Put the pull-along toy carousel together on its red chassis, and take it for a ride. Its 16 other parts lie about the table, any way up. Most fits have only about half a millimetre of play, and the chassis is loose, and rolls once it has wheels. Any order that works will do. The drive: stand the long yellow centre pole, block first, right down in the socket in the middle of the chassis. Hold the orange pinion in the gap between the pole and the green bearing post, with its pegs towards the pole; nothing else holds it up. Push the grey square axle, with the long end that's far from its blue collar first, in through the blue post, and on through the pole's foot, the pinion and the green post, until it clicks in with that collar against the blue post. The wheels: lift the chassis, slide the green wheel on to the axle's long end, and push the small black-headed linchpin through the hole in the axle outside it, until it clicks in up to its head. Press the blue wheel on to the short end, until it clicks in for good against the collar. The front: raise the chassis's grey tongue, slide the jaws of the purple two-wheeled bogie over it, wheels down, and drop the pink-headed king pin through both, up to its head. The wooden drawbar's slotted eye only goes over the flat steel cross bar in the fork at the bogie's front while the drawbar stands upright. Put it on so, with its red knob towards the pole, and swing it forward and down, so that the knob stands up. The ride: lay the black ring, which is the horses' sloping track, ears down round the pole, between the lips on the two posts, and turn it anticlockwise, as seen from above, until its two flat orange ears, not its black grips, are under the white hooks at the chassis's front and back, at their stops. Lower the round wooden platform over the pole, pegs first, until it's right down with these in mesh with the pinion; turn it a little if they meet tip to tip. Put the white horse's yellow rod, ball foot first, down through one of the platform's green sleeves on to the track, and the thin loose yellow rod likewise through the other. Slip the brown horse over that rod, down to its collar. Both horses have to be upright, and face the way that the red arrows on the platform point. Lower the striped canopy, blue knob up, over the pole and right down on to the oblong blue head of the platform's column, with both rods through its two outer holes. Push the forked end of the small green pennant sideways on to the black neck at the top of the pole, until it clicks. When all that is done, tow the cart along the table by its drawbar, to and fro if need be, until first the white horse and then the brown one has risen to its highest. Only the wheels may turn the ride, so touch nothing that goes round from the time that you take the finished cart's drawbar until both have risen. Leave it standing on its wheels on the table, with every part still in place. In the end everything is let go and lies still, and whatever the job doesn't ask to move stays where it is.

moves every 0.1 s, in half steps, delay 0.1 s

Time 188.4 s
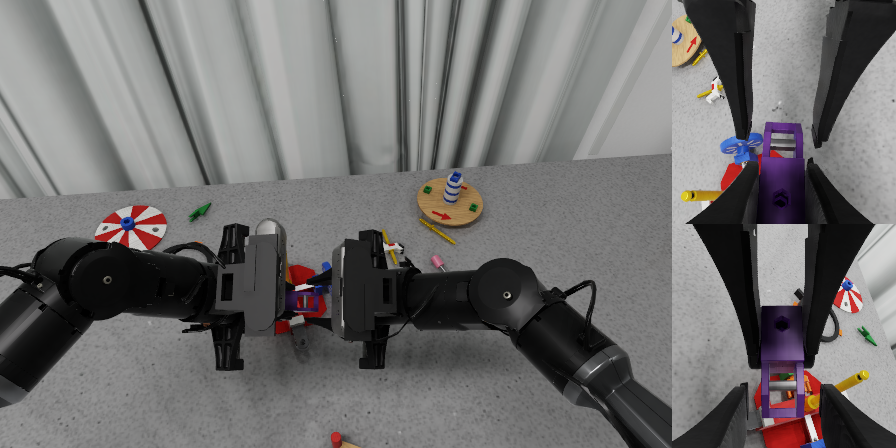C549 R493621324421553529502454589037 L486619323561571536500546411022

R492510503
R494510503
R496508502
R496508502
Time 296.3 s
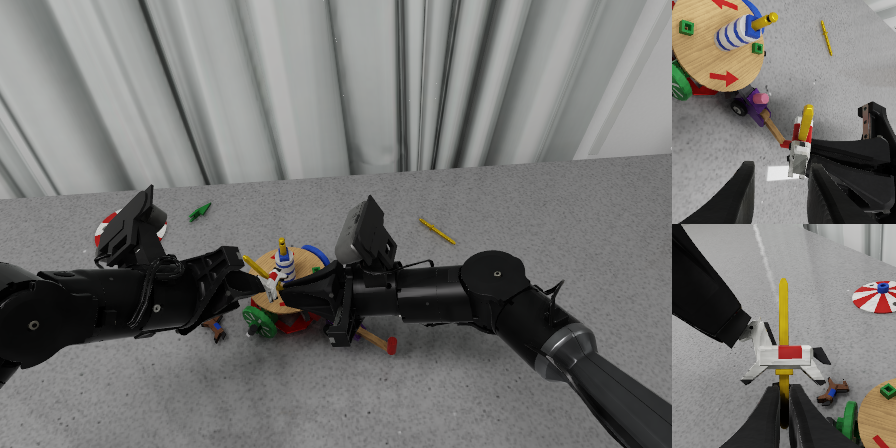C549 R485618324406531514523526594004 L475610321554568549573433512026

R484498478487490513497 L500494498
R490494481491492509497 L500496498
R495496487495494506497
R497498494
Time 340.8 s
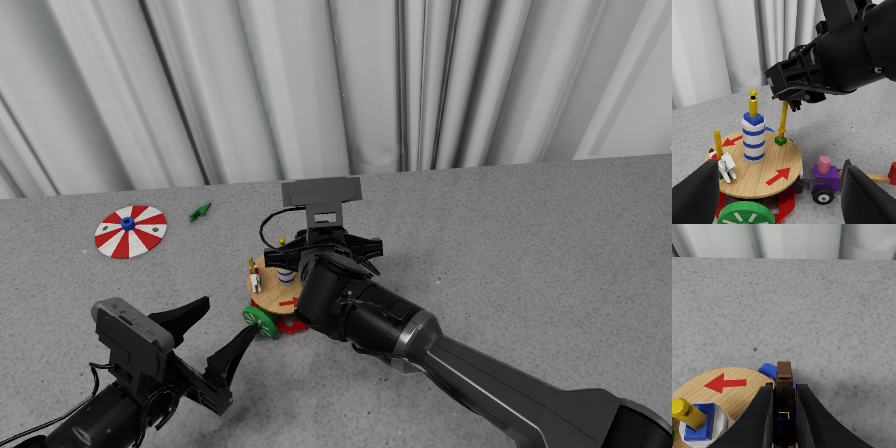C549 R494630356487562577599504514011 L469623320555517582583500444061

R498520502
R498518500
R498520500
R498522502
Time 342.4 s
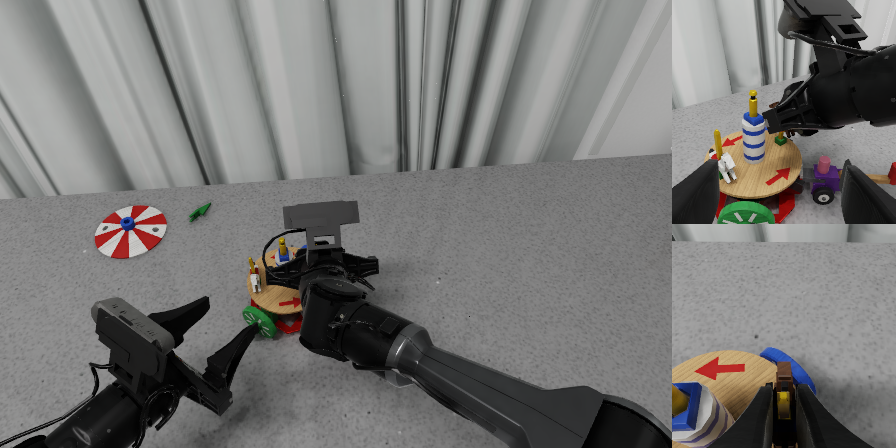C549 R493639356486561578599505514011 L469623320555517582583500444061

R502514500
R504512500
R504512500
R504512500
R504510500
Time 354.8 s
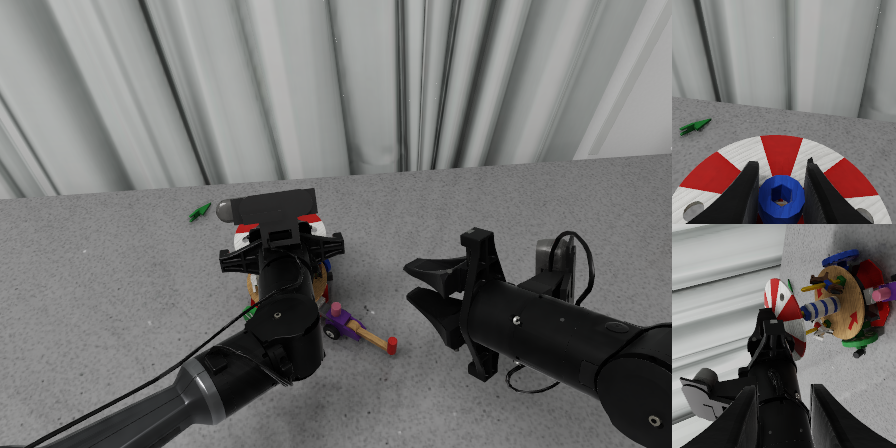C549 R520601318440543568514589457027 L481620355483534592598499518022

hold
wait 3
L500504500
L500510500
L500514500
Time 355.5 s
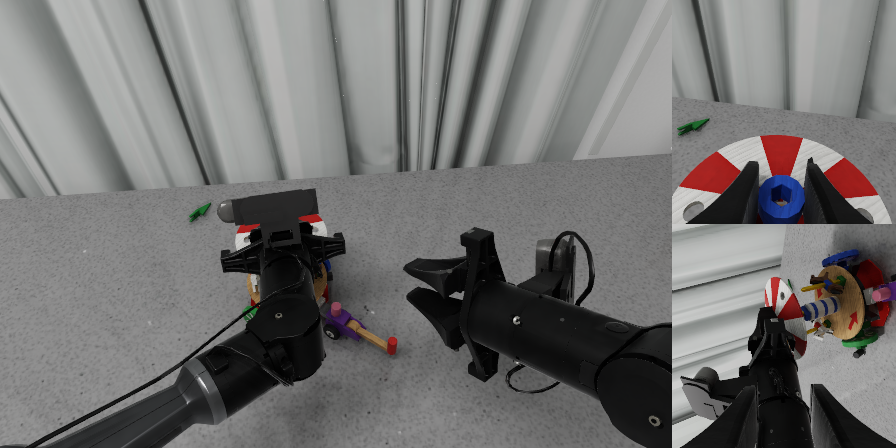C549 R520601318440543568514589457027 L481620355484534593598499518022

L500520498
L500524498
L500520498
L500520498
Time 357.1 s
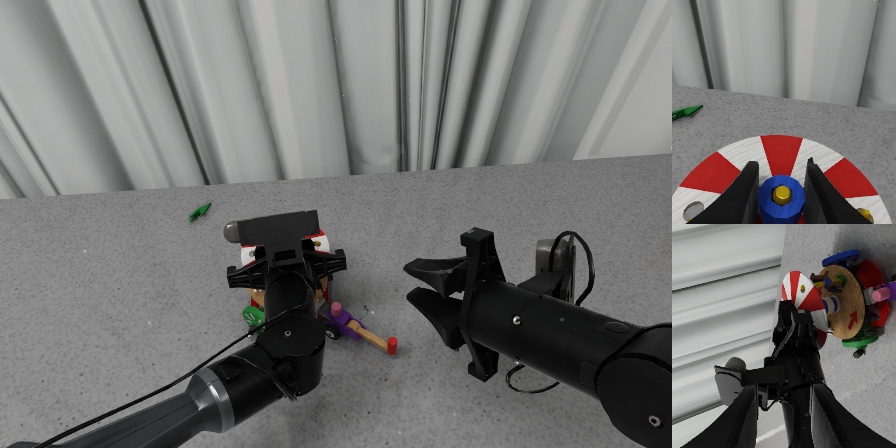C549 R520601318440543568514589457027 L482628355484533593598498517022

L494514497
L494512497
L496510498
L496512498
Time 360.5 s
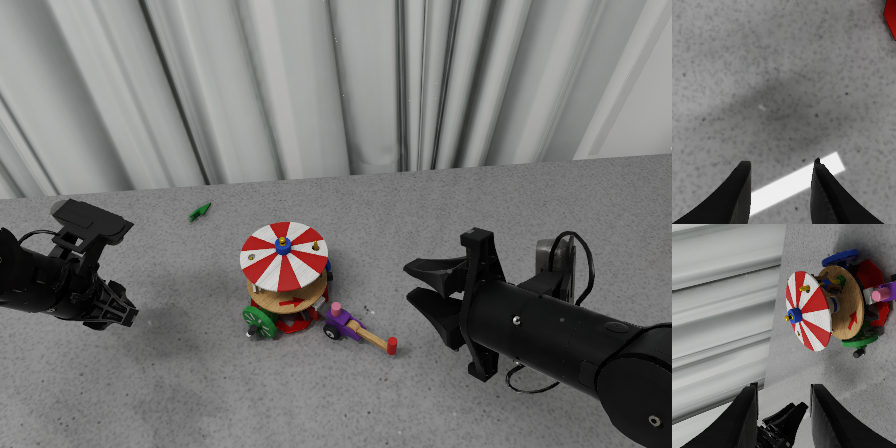C549 R520601318440543568514589457027 L429636335519591536589500455029

L498516697552510455500
L495518700554500461500
L502526695549492466500
L507532685545488470500
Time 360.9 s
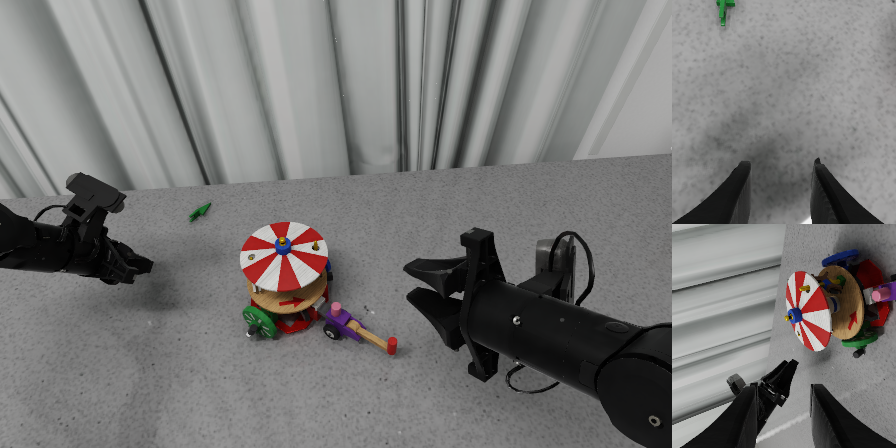C549 R520601318440543568514589457027 L427645362536579550584497445029

L513532662539484473500
L519526640534484477500
L526514613528484479500
L530502593526484480500
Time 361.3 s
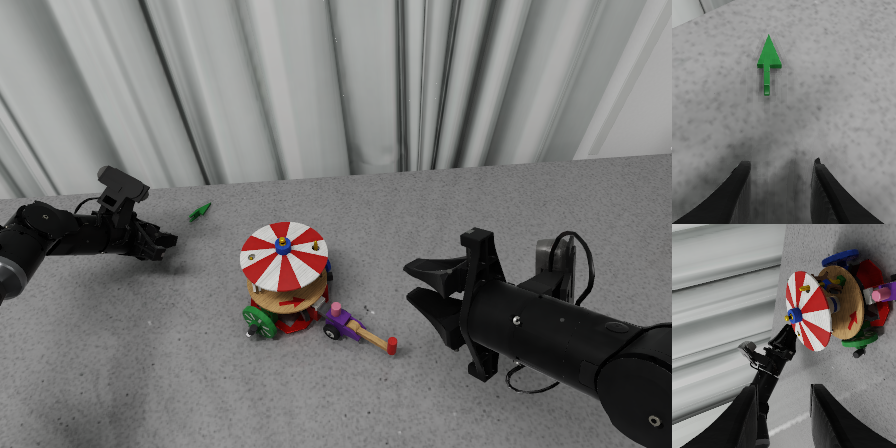C549 R520601318440543568514589457027 L428658381539572558583499445029

L522478564522484480500
L512460543520484480500
L505448533518484482500
L501444530516482481500
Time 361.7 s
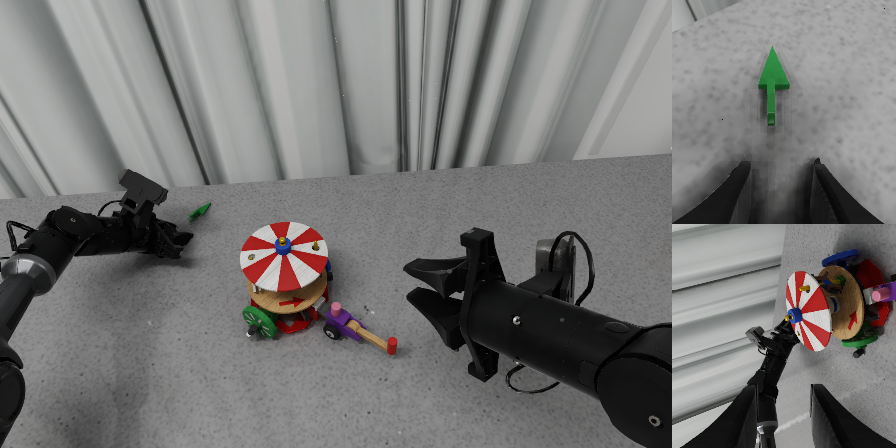C549 R520601318440543568514589457027 L431664386540570560583500444029

L501446528516482481500
L501448528516482481500
L502452524514484483500
L504460516509490485500
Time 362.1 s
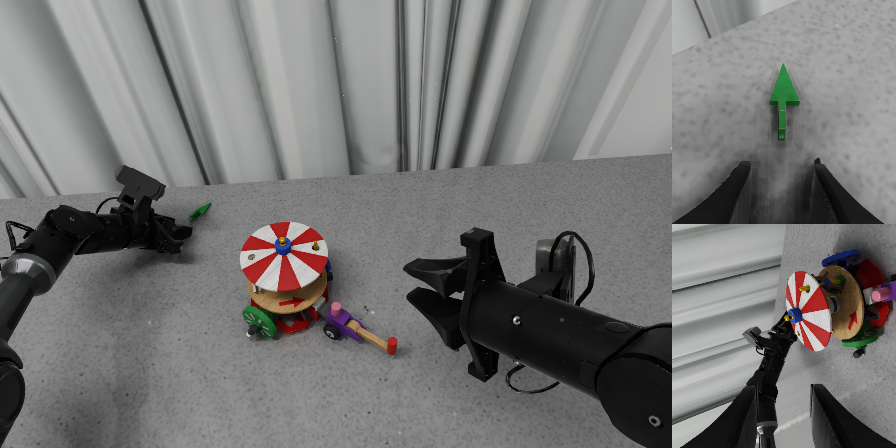C549 R520601318440543568514589457027 L431660389539565565586500449029

L507472509505494488500
L506484505503496492500
L502492502
hold
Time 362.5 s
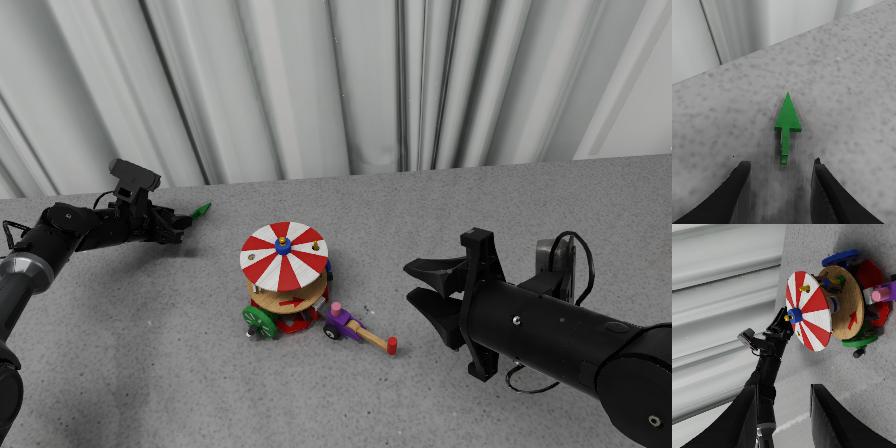C549 R520601318440543568514589457027 L432657391540562567587497451029

hold
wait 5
L507510509
L514520519
L518526528
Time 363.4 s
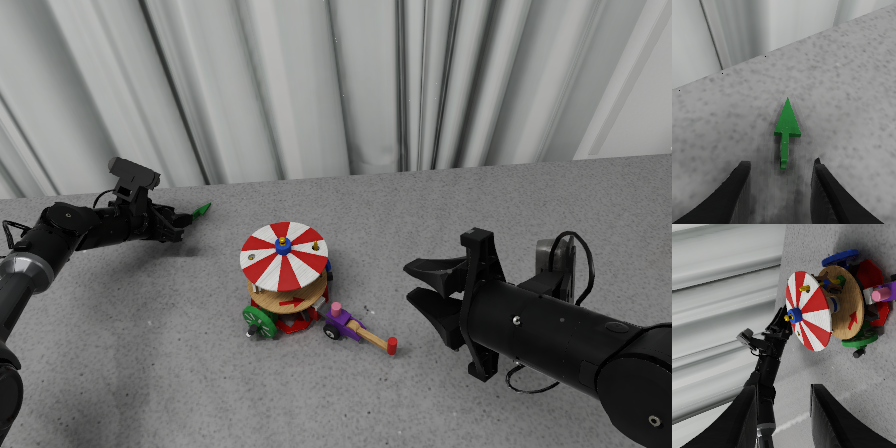C549 R520601318440543568514589457027 L432657391540561568587497451029

L519530530
L514528527
L510522523
L506514519
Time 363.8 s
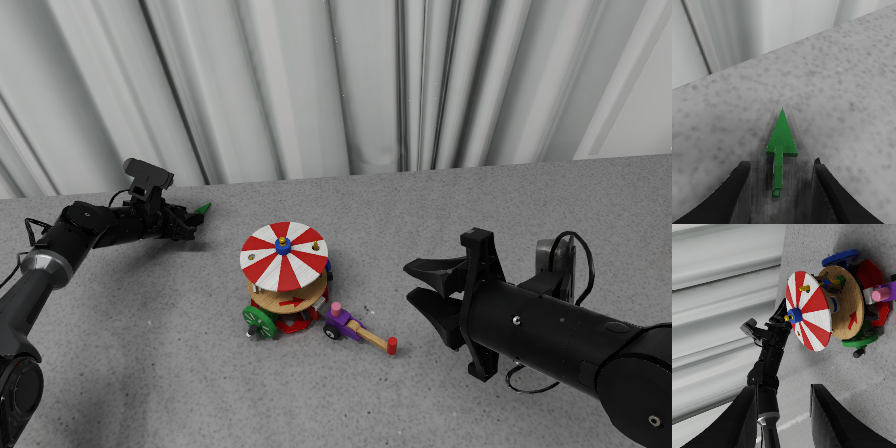C549 R520601318440543568514589457027 L435661395541562567587496451029

L503510514
L501506510
L499502506
L497500506
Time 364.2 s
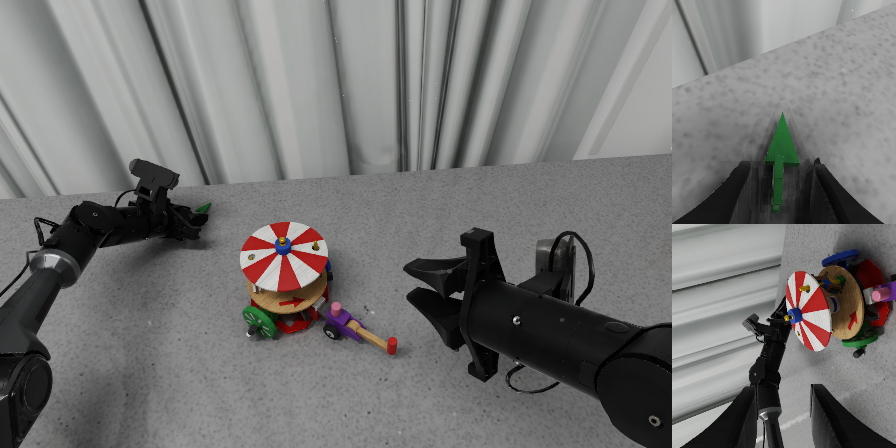C549 R520601318440543568514589457027 L436663397541562567587495451029

L497500506
L498500504
hold
L500500502502500500472
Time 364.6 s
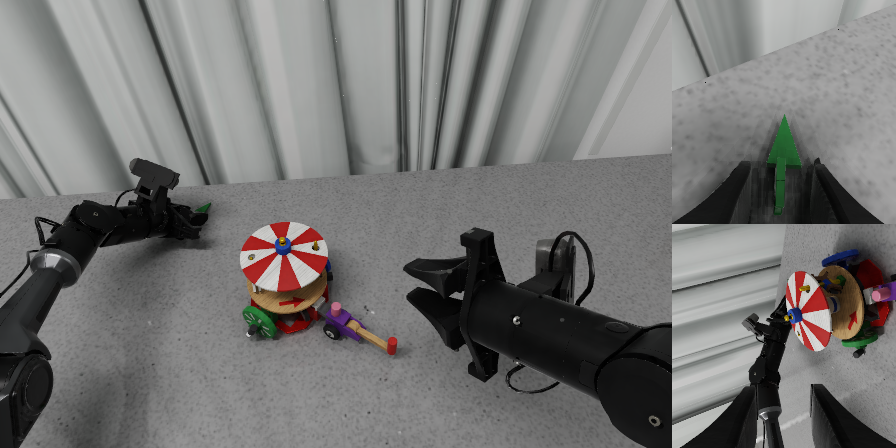C549 R520601318440543568514589457027 L436663397540562567587496451029

L500500502500500500472
L500500500500502500487
hold
hold
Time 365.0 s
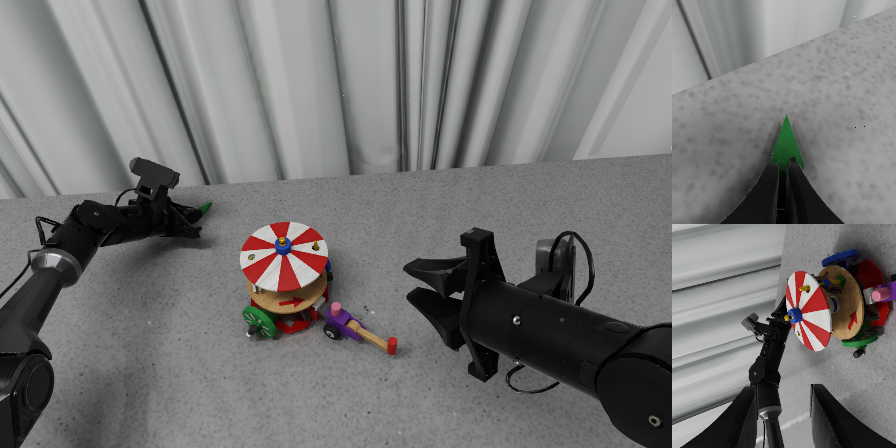C549 R520601318440543568514589457027 L436663397540562568587497451003

hold
hold
hold
hold
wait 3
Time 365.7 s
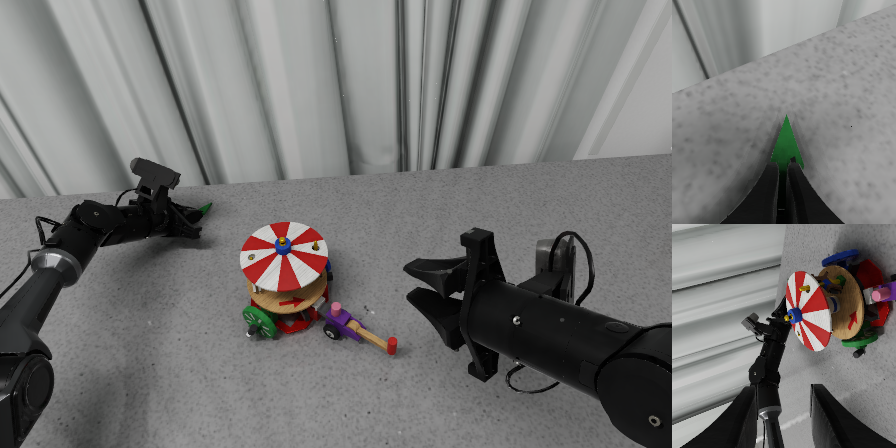C549 R520601318440543568514589457027 L437663397541562567587497451003

hold
R518492528522504484500 L498472502
R535484557541508468500 L498440502
R549474575556510455492 L498418456498506500498
R553470581561512447492 L498410409494512499498
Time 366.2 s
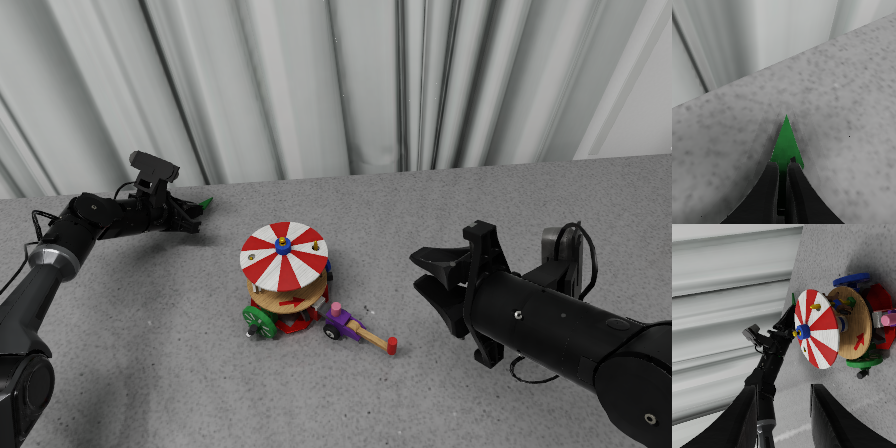C549 R523599324447538576524593471023 L437657396542562566586495449003

R551466573562510443500 L504410376494520499498
R548462567562508443500 L515416363494524495498
R543458556562506441500 L529430358497528494498
R538454550562506439500 L540442355497530490498
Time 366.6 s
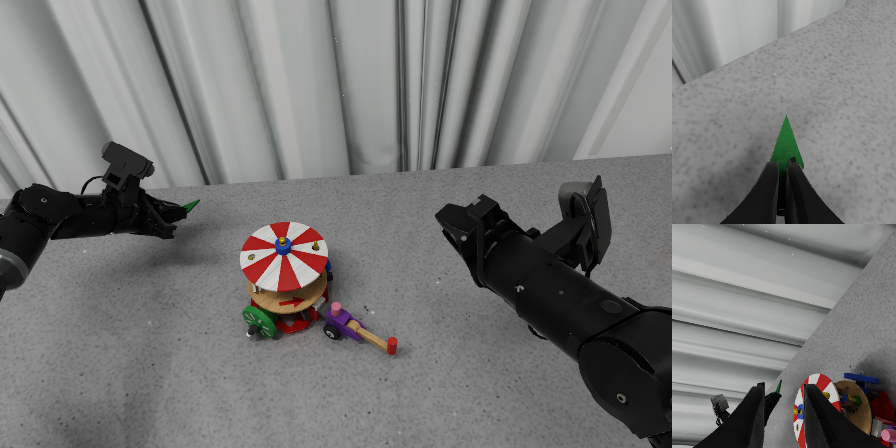C549 R530594334458527587547588496019 L437641378549563560580494441003

R528452541560506437500 L554452356499534488498
R523450536560504435500 L563460359501538484498
R514450527558500433500 L575466362506540480498
R506450521558498433500 L583468365508542479498
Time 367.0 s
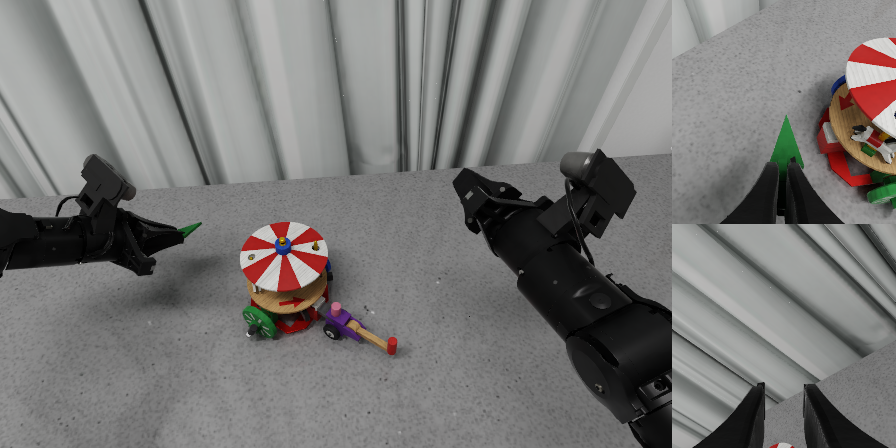C549 R536588342466512593574565518019 L445629354563558552568493427003

R499454514556498433500 L596470374510544475498
R491458509554496433500 L610472380513548471498
R482464504552494433500 L626476393515548469498
R474470500553492431500 L635480408515546467498
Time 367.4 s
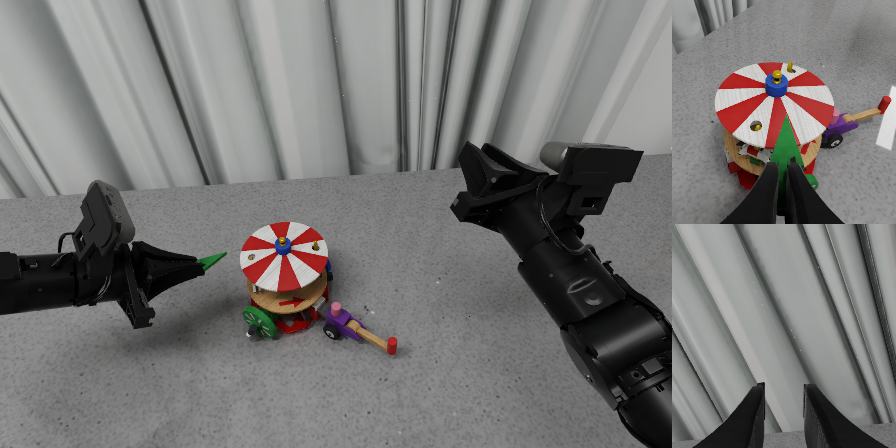C549 R536580345465495594591521535019 L462618332581542542546500411003

R467478493551490430500 L631492436509536471498
R463486489548488432500 L621504457504528474498
R457496486546486434500 L596516479496518482498
R453504484544486434500 L579526489491514485498
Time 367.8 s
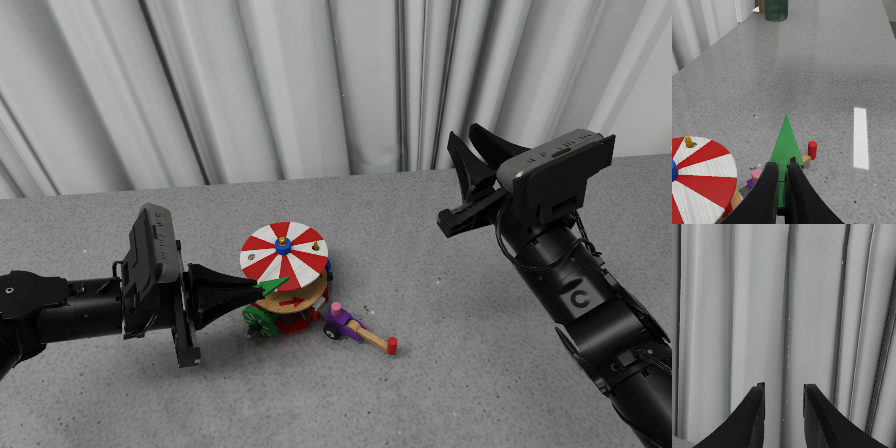C549 R531577345455484588588475540019 L481613322591528531530507405003

R448516479542484434500 L550532499487508491498
R448524477542482436500 L530532501487506493498
R448534475540480437500 L518532502484506495498
R448542473538478439500 L516532499484506495498
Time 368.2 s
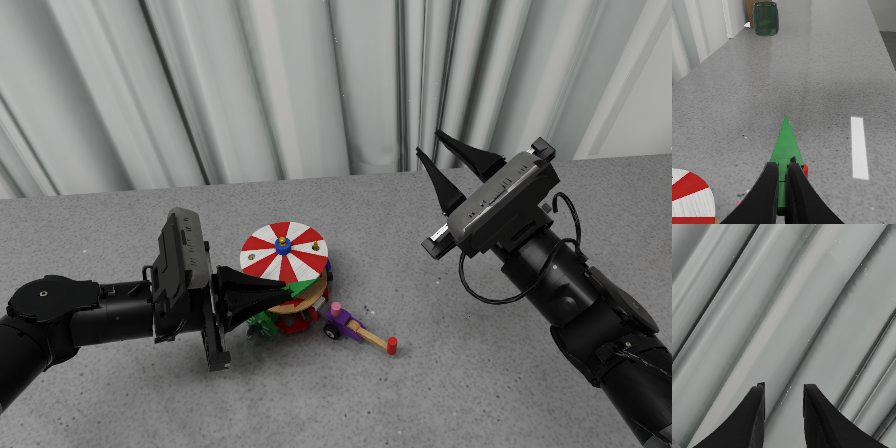C549 R523579342441483579568437537019 L485614322592526531530508405003

R450552471533478443500 L514532497484506497498
R453558469531476445500 L514532497484506497498
R459564470529476450500 L512526497486506497498
R465566471526476454500 L509514495490506497498
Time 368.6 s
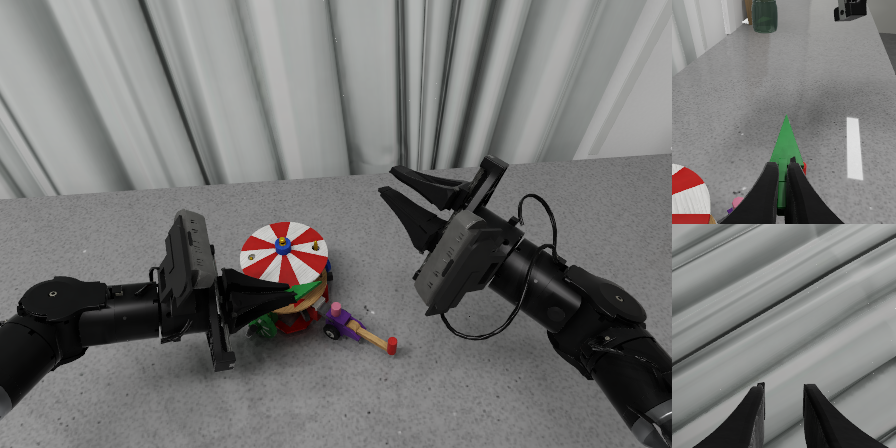C549 R513587337424491564533409527019 L486616323592526529529504404003

R470566473524478460500 L505504492494504497498
R474564476519478464500 L503500492
R478560478517480469500 L501498494
R482558480513482473500 L500498496
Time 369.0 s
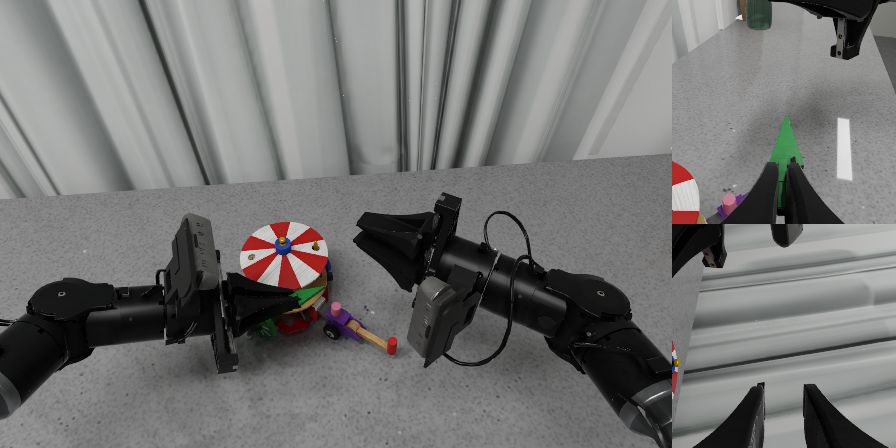C549 R506598330412504548502401512019 L487618323593526527528500404003

R486552483510484479500
R485548485508486483500
R487542489505488486500
R487538491503490490500
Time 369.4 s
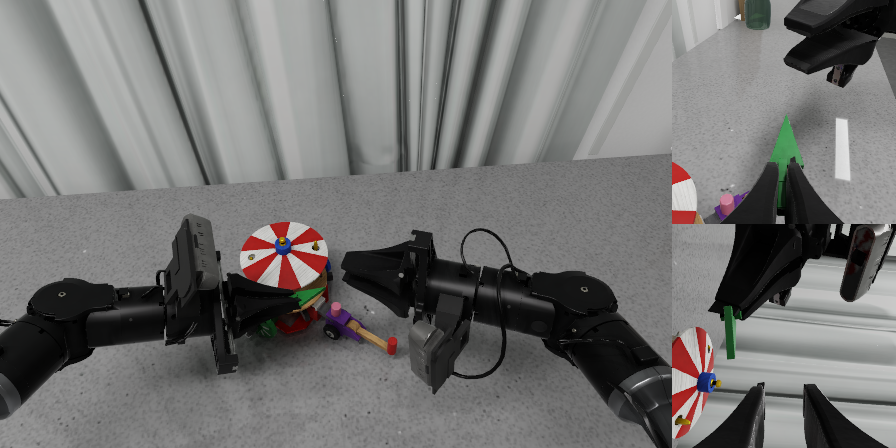C549 R502608324407517533481402498019 L487618322593526527528500404003

R486530495501492494500
R486524497500496496500
R486518501498498498500
R488512503498500500500
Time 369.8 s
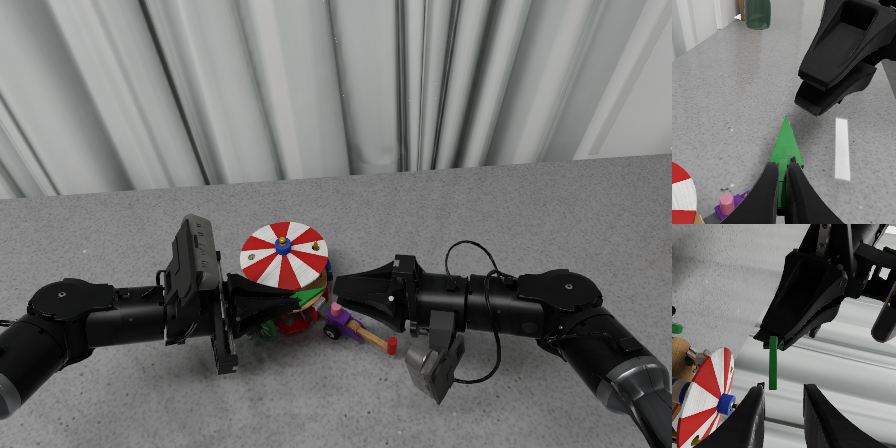C549 R500614321406523525474404490019 L487618322593526527528500404003

R491504507496504504500
R495494512493508507500
R499490514493510509500
R499488514491512509500
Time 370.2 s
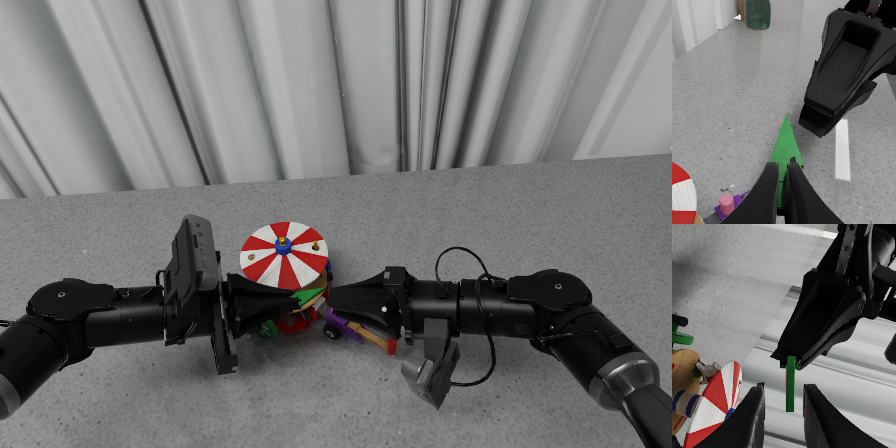C549 R499616320406525522472405488019 L487618322593526527528500404003

R499488514493512509500
R499488514491512509500
R499488514491512509500
R501492510493510507500
R501496506496506504500
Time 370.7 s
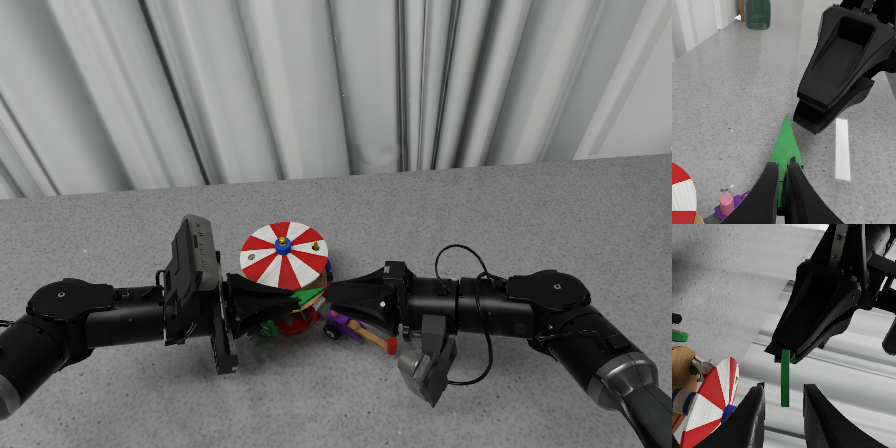C549 R499615321406523525474404492019 L487618322593526527528500404003

hold
hold
hold
hold
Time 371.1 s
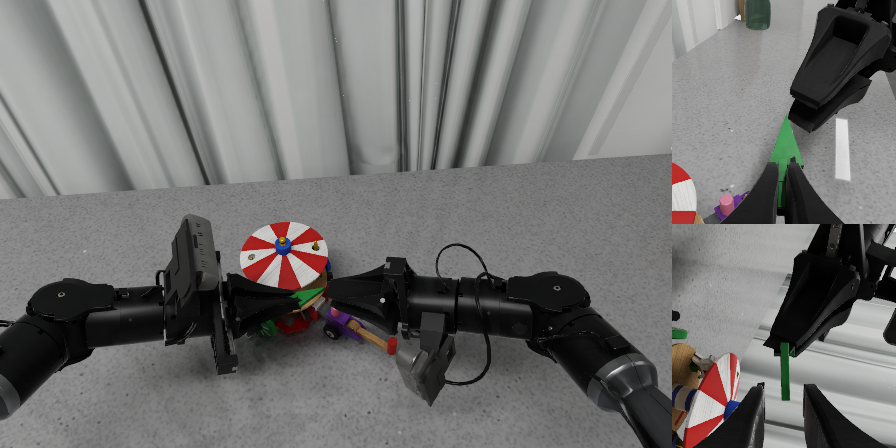C549 R499615322406523526475403494019 L487618322593526527528500404003

hold
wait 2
R490502503
R479504506
R473506512
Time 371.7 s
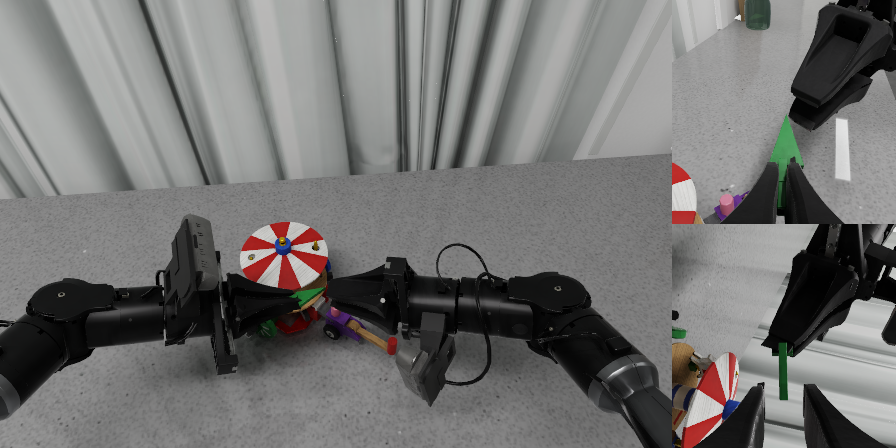C549 R499614322406523527475403494019 L487618322593526527528500404003

R472506516
R476504518
R480502518
R485500515
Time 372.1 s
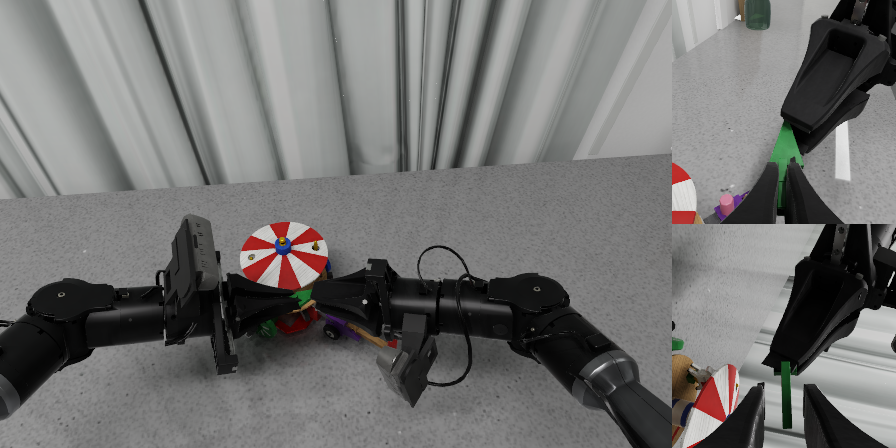C549 R494616322406523526475403495019 L487618322593526527528500404003

R487498513
R491498509
R495496508
R495496506
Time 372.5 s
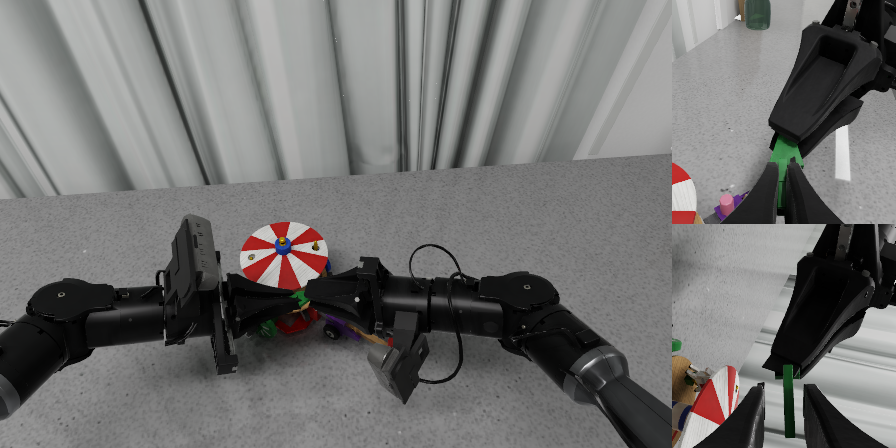C549 R493616323406523526475403495019 L487618322593526527528500404003

R497496506
R497496506
R497496506
R498498504
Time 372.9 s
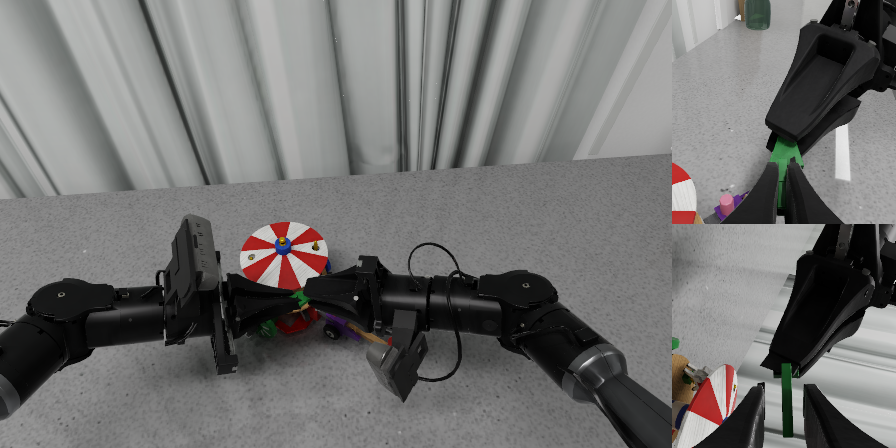C549 R493616324406523526475403494019 L487618322593526527528500404003

hold
hold
R500500500500500498481
R500500500500500498481
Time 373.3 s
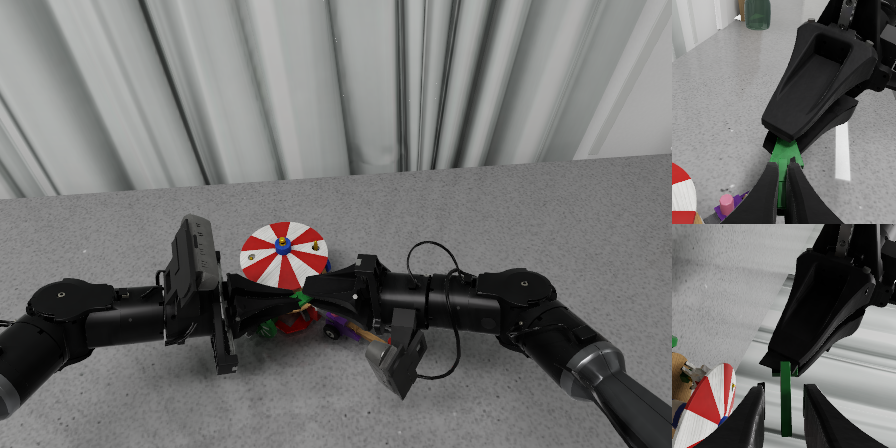C549 R492616324406523526475404493013 L487618322593526527528500404003

R500500500500500498495
hold
hold
hold
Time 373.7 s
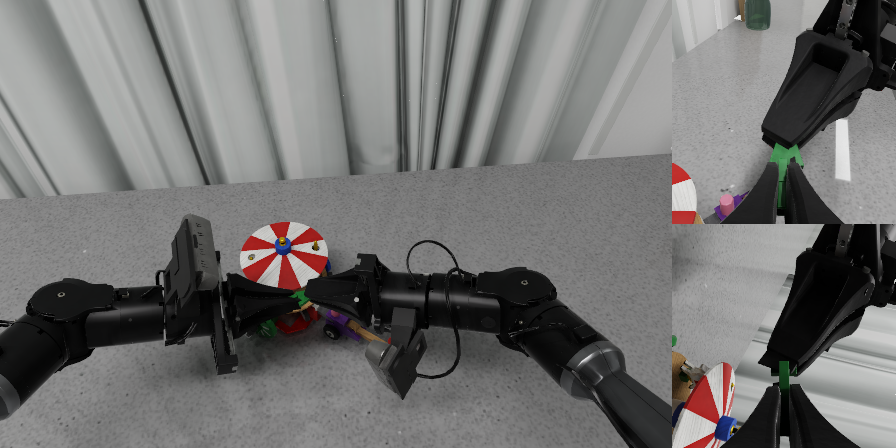C549 R492616324406523526474404493004 L487618322593526527528500404003

hold
hold
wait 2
L500500500500500500514
L500500500500500500512
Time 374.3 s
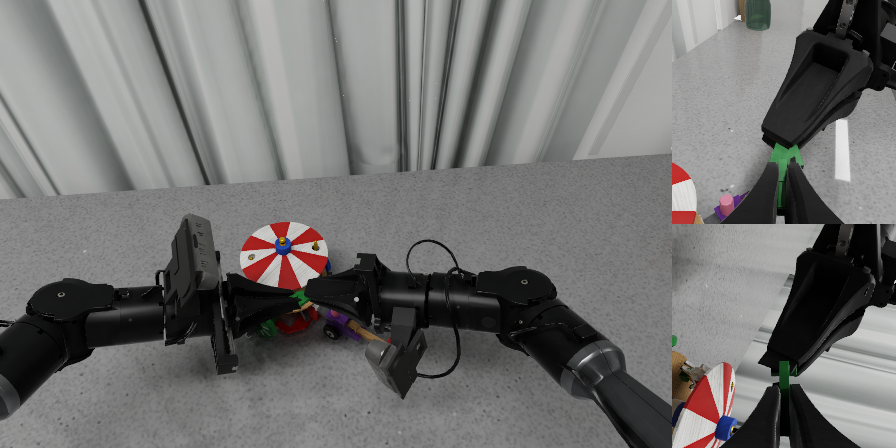C549 R492616324406524526474404493004 L487618322593526527528500404005

L500500500500500500507
hold
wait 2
L463490491
L426480479
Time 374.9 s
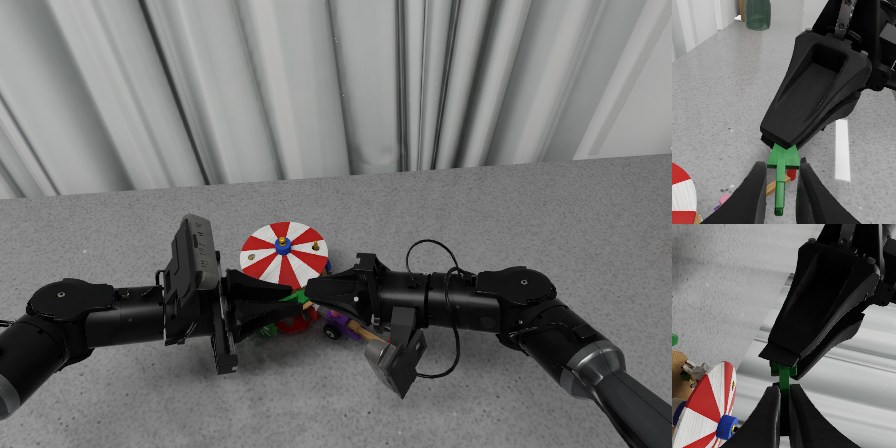C549 R492616325407524527474404493004 L486617322593526526527500404014

L395488522497488510500
L387506570492474519500
R486464525483518512497 L391516592488468523500
R473428554466536523497 L397520595488466523500
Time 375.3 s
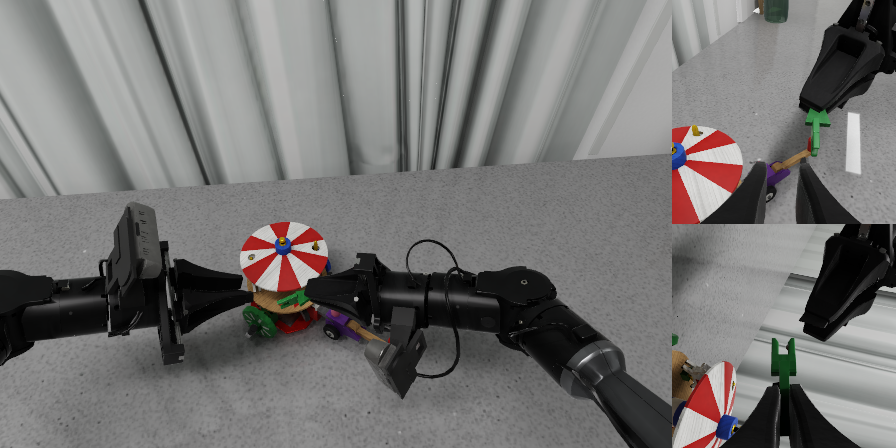C549 R492616325407524527474404494004 L471615326589531533535501406014

R467414573453550534497 L417520575488472517500
R470420582448556539497 L430516558491476513500
R477442578444556543497 L456510540495484508500
R481452575444556543497 L474506526498490504500
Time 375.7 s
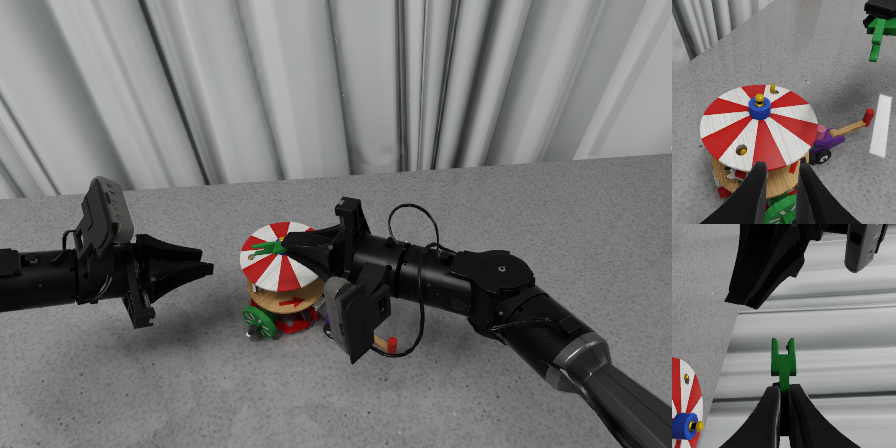C549 R486604334412517544492403522004 L459617336581541542546500411014

R488462565446554545497 L486504519500494502500
R493470558448552545497 L488502517500494500500
R498482548450552546497 L488502517500494500500
R502488542450552546497 L488502517500494502500
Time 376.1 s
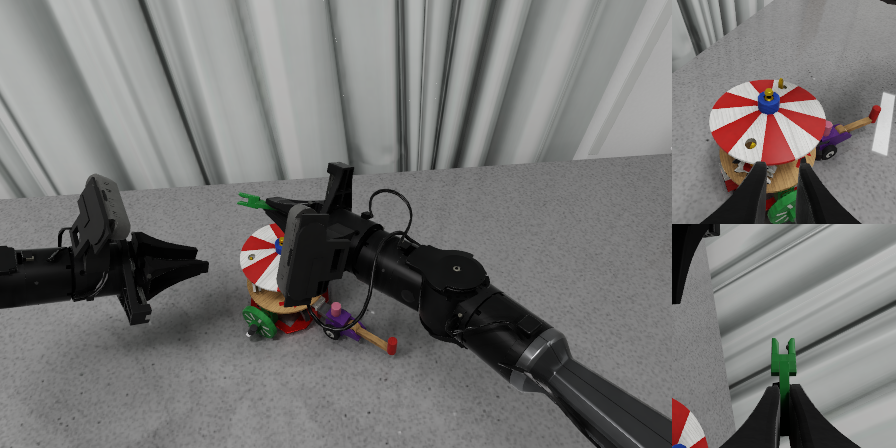C549 R481600345426515565530420552004 L458618337580542543547500412014

R505498533452550544497 L491502515500494502500
R508504523454550542497 L493500511
R509510511460546538497 L493500509
R512514505465546535497 L495500506
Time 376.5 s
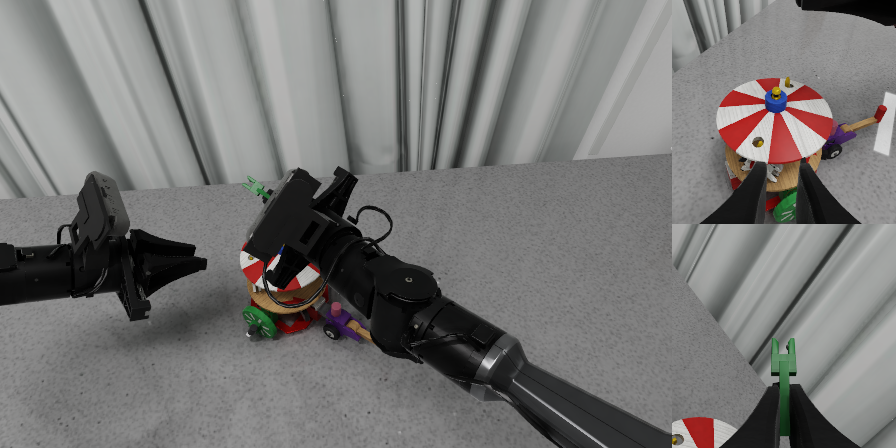C549 R481604349442522578561448560004 L457618338579542544548499413014

R514516497469544531497 L498500504
R516516496473542528497
R517514492480538522497
R517512490486536519497
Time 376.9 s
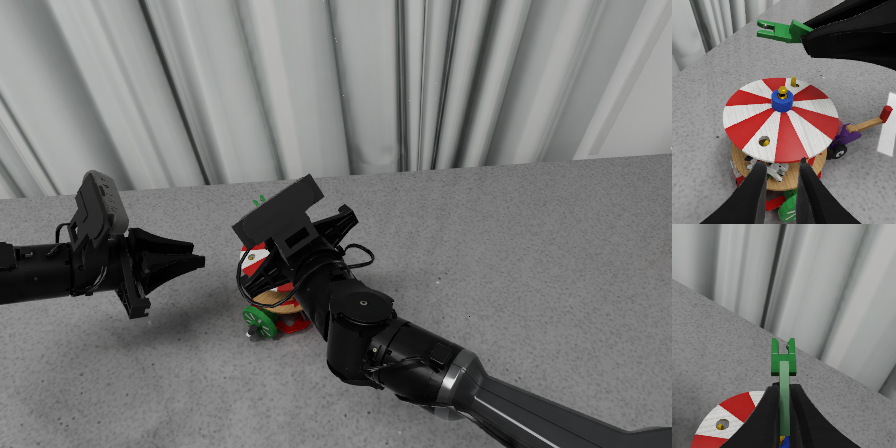C549 R481614347459536584585481549004 L456618339579542545550500413014

R517510488491534515497
R517506488495532514497
R519502488499528510497
R519498490503524506497
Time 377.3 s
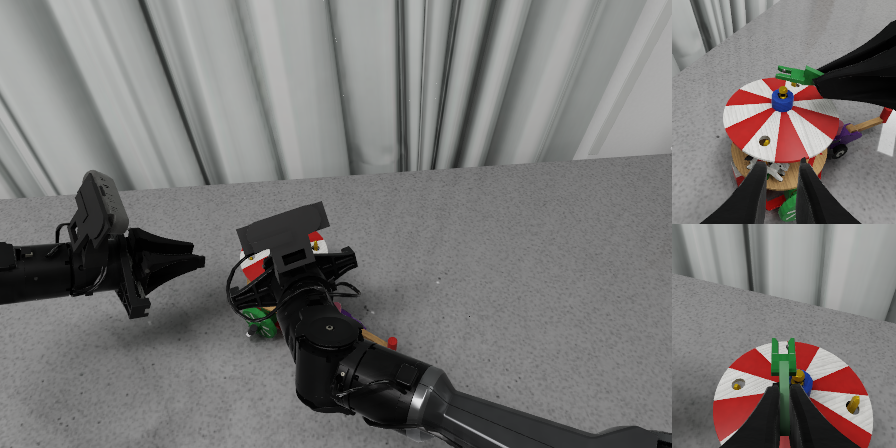C549 R482623343471546584594499533004 L456618339579543545550500413014

R519494494508520503497
R518492498510518499497
R518490502513514495497
R518488504515512493497
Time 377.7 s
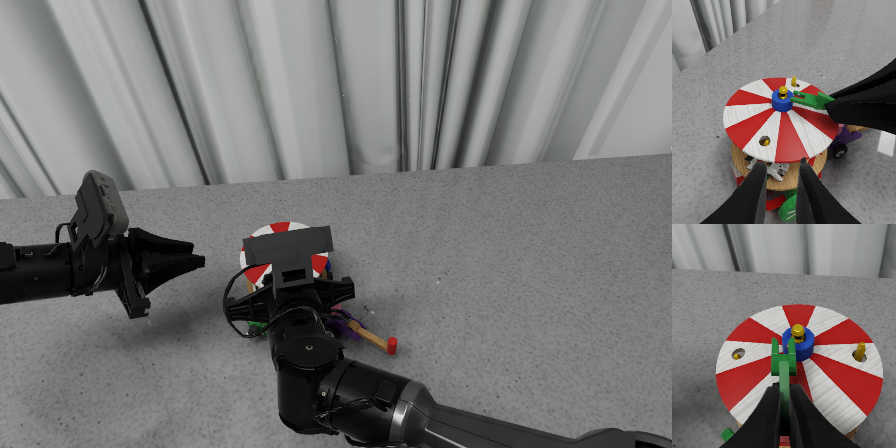C549 R483628340477549584597507523004 L456618339579543545550500413014

R517476510517506490497
R517468512519502488497
R515464513521498486497
R515462515523498486497
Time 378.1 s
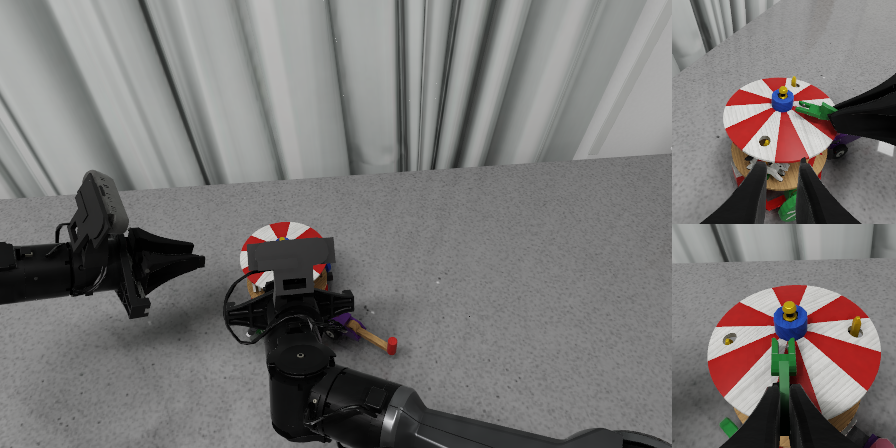C549 R483630339480551583598510517004 L456618339579543545550500413014

R515460515523498486497
R515460515523496486497
R511460513521496486497
R509464511519496490497
